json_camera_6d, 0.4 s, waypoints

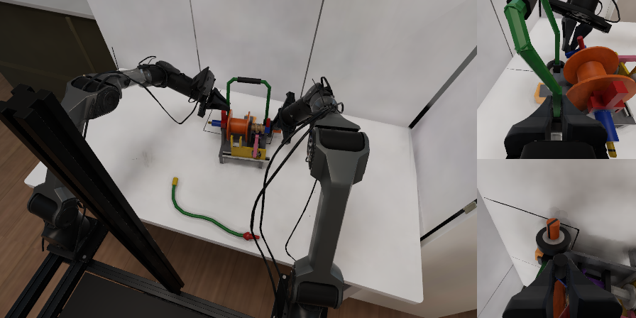R 124 -110 939, -38 20 90, -13 95 -27, 15. L -39 -173 945, 87 39 32, -16 81 -56, 10. Camera 799, 0 -57 -82
{"right": {"position": [0.124, -0.110, 0.939], "rotation": [0.917, 0.221, 0.333, -0.133, 0.955, -0.267], "gripper": 0.015}, "left": {"position": [-0.039, -0.173, 0.945], "rotation": [0.473, -0.436, -0.765, -0.158, 0.813, -0.561], "gripper": 0.010}}

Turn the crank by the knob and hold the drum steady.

{"right": {"position": [0.126, -0.114, 0.936], "rotation": [0.914, 0.231, 0.332, -0.148, 0.955, -0.258], "gripper": 0.000}, "left": {"position": [-0.038, -0.169, 0.947], "rotation": [0.475, -0.431, -0.768, -0.167, 0.812, -0.559], "gripper": 0.000}}
